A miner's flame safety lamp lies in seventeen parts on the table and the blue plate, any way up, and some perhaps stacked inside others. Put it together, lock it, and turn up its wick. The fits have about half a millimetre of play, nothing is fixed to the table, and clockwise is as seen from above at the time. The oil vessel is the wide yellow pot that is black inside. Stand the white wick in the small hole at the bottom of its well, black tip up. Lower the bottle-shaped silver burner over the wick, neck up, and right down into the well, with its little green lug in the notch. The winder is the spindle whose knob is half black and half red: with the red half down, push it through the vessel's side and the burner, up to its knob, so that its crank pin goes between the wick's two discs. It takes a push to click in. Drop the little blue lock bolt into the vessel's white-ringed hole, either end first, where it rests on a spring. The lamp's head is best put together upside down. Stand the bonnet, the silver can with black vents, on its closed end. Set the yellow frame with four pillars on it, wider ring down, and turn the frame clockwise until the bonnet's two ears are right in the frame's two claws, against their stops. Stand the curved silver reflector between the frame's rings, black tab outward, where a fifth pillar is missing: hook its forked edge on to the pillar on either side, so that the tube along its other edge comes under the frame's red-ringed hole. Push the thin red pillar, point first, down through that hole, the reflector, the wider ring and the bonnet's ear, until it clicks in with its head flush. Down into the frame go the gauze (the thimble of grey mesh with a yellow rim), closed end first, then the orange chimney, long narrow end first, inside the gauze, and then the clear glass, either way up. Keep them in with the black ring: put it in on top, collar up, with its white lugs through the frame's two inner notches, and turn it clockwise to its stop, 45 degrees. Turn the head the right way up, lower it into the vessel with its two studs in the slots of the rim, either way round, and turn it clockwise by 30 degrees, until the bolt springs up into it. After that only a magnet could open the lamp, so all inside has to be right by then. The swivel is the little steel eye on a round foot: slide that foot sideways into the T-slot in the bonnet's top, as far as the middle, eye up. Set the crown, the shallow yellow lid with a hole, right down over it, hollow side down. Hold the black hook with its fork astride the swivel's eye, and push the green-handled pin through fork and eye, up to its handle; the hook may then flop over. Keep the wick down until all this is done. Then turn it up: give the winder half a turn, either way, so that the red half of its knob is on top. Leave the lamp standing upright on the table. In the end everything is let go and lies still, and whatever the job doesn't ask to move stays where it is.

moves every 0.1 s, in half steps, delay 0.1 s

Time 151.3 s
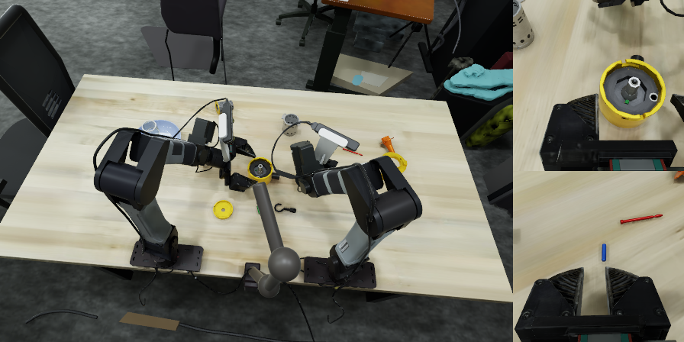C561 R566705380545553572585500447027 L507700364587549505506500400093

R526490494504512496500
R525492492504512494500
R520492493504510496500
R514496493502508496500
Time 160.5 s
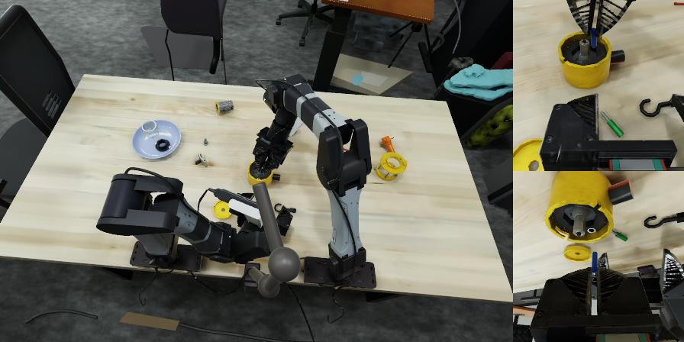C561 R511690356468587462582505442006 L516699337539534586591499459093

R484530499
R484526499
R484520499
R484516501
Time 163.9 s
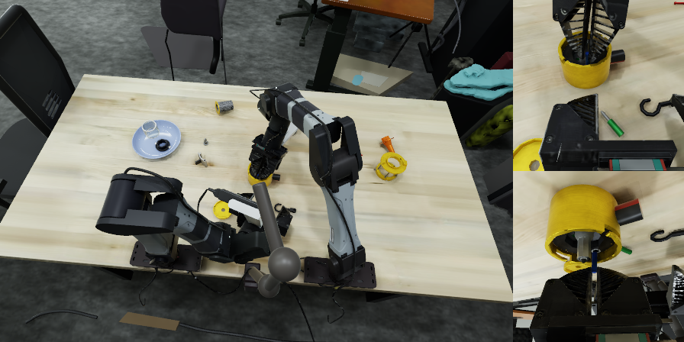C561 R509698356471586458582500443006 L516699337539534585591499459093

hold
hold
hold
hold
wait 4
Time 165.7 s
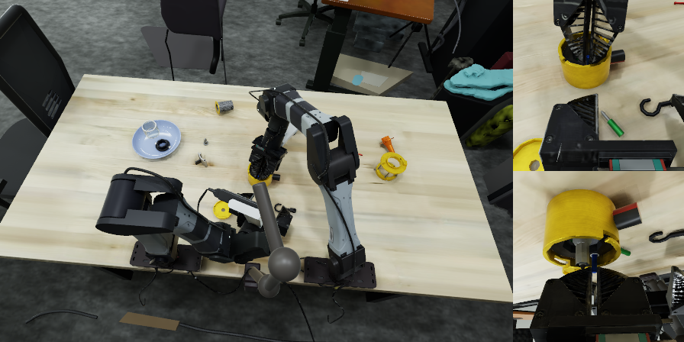C561 R509700356472585456582497443006 L516699337539534585591499459093

R500500498500500502500
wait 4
R502502498502498500524
R502502498502498500524
R502500498500498500514
hold
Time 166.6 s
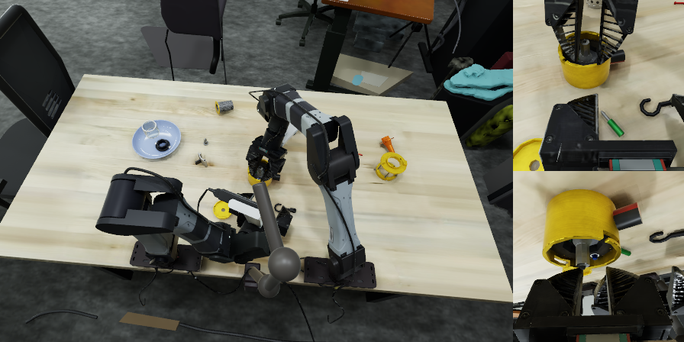C561 R509700356472585456582497442029 L516699337539534585591499459093

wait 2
R497478512508502505500
R494456527515506513500
R496432524513506511500
R499410518509506509500
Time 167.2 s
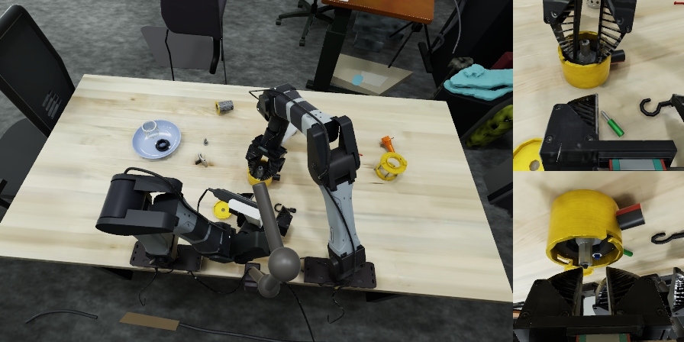C561 R509699357471586458582499442029 L516699337539534585591499459093

R515400511515510515500
R531398508524512520500
R557422508521518514500
R573456511514520505500
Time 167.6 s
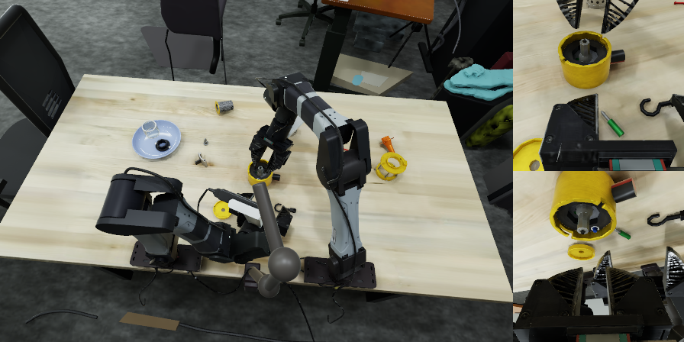C561 R512686357466587465580507440029 L516699337539534585591499459093

R583490512506522498500
R569504509502518496500
R573498511504520496540
R579490512506522496540
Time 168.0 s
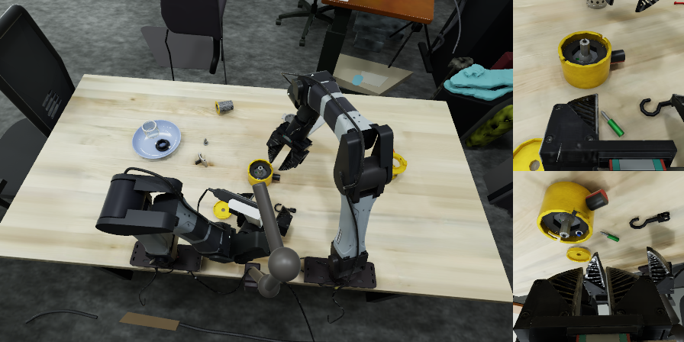C561 R523684358462588471573508432039 L516699337539534585591499459093

R591488513508526495540
R573488513508520495525
R573492511506520496514
R577492510506522496500
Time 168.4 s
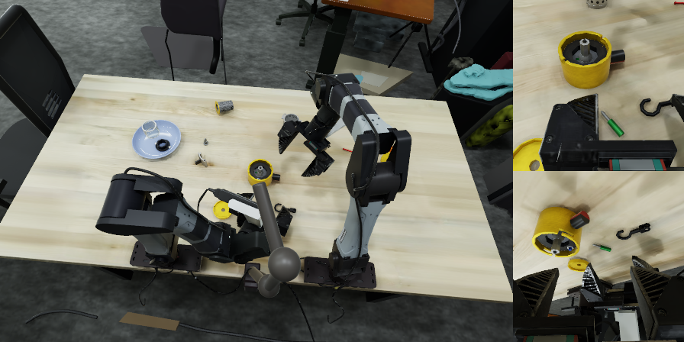C561 R536684359461589477564508423091 L516699337539534585591499459093

R591492511506526496500
R571492509506520496500
R571492509506518496500
R575492508506520496500
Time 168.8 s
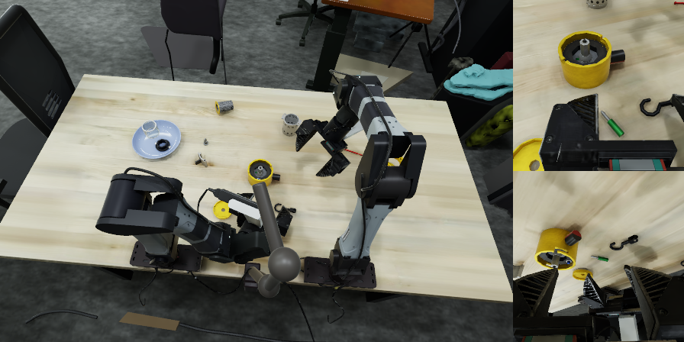C561 R548684360461590483554507416092 L516699337539534585591499459093

R589492509506524496500
R571490507506518496500
R569492511506518496500
R575494514506518496500
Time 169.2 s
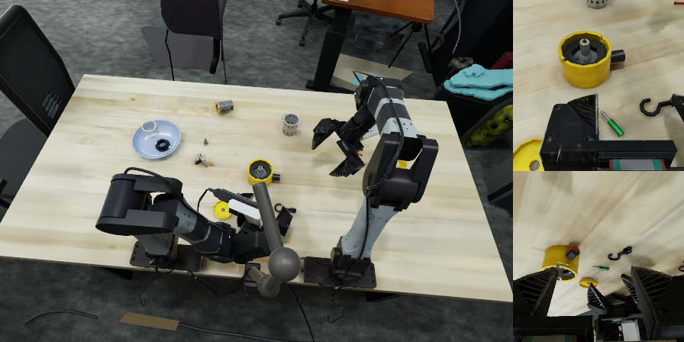C561 R559684362461591488545507411092 L516699337539534585591499459093

R590496521506524496500
R576496522504520496500
R576496522504518494500
R582502520504520494500
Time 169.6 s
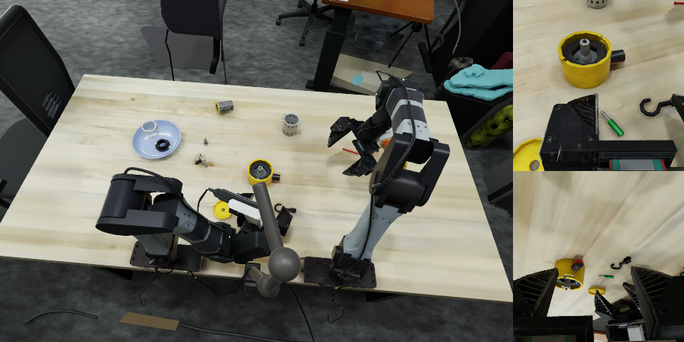C561 R570684363462592494534509406092 L516699337539534585591499459093

R596502517504524494500
R581502514502520496500
R579502514502520496500
R583502516502522496500
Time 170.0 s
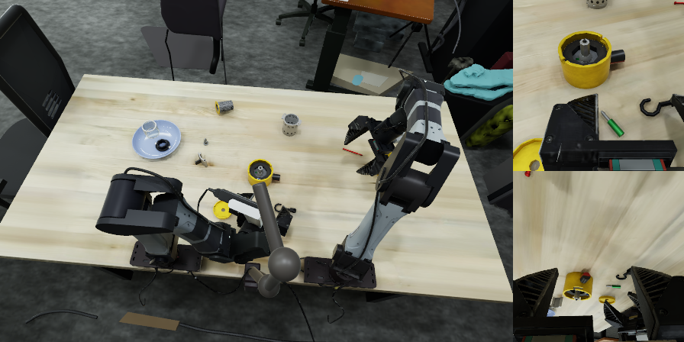C561 R583684365464593500524509403092 L516699337539534585591499459093

R597502515502528496500
R579502512500522496500
R577502510500522496500
R581500512500524496500
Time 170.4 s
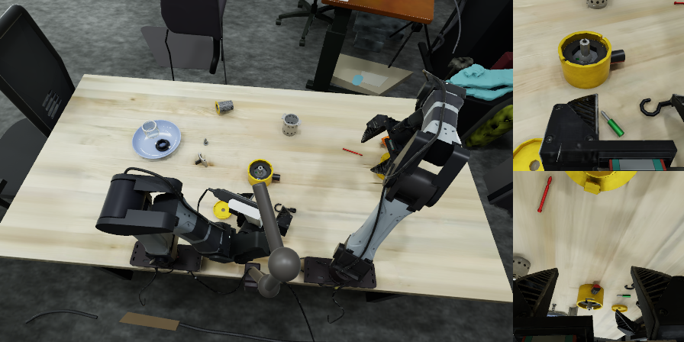C561 R595684366466594506513511401092 L516699337539534585591499459093

R595500509500528496500
R577502504498524498500
R575504504498524498500
R575504506500524498500
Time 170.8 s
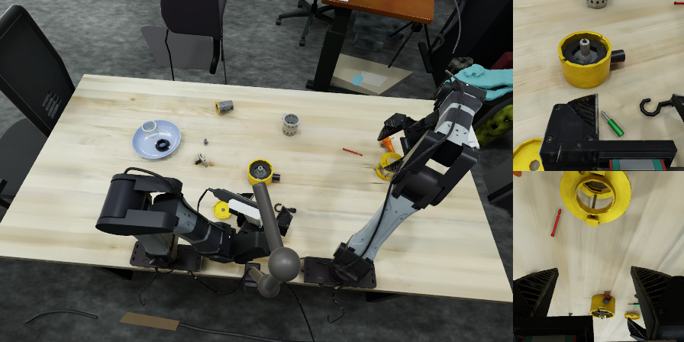C561 R607684368469594511502512401092 L516699337539534585591499459093

R581504506500526498500
R572504503498524498500
R552504502498518500500
R534516501494514502500
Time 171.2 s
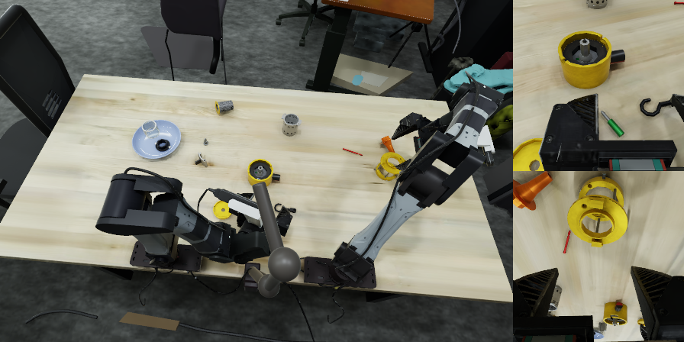C561 R617684369472595515493513401092 L516699337539534585591499459093

R522524500490512507500
R518530499487510509500
R518528499488510507500
R520526499490510505500
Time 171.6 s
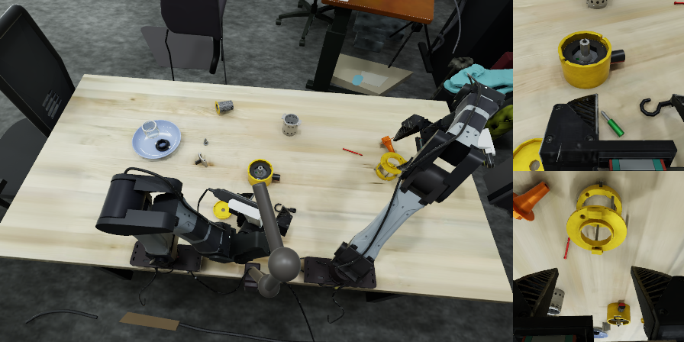C561 R619686369470595512490509401092 L516699337539534585591499459093

R518522499490510505500
R518522499490510505500
R518522499490510505500
R518516497492508505500
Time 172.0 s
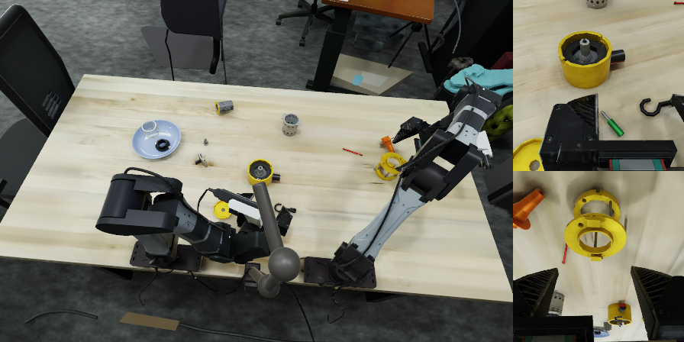C561 R619689369468594509489505401092 L516699337539534585591499459093

R516512497494508502500
R516508499496508500500
R516506497498508500500
R516506497498508500500
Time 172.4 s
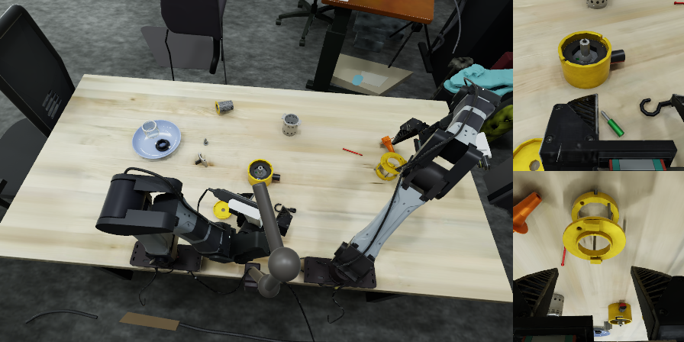C561 R619690369467594507488503401092 L516699337539534585591499459093

R516506497498506500500
R512506499498506500500
R506506500
hold
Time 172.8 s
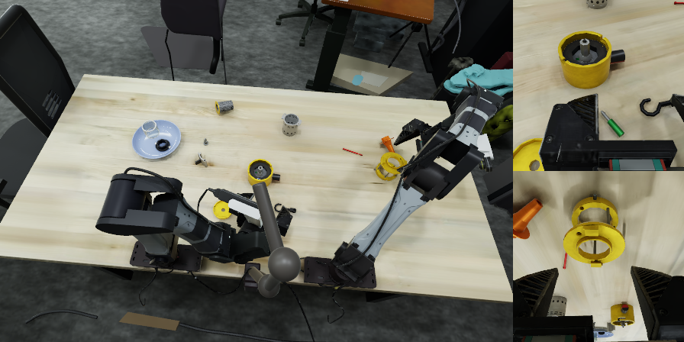C561 R621691369467594507486503401092 L516699337539534585591499459093

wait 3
R488508499498498504500
R476514500494496506500
R476530500494496506500
R478542498494496506500
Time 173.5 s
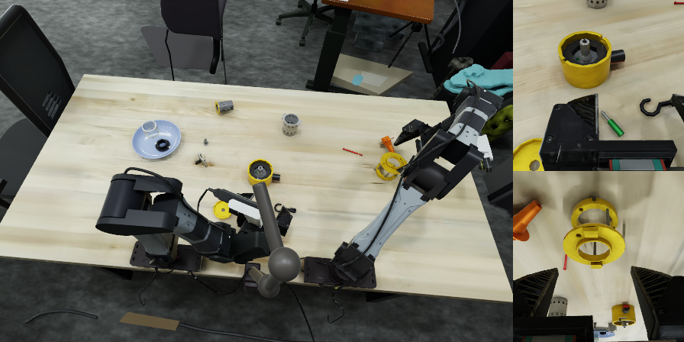C561 R621691369466594507485502401092 L516699337539534585591499459093

R478546498492498507500
R480534499494498506500
R480530499496498504500
R480528499
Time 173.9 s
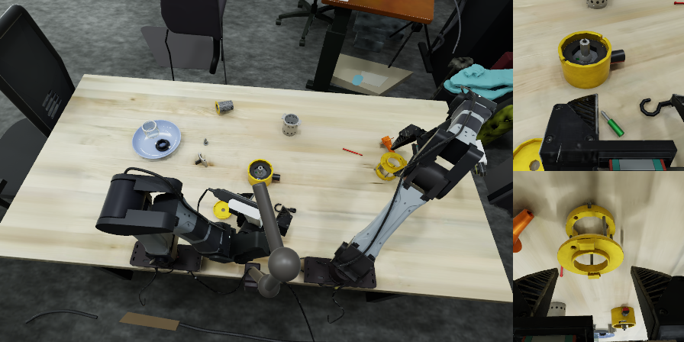C561 R620696368465593505484499401092 L516699337539534585591499459093

R478526498
R480516499
R482512503
R486512507502498500500
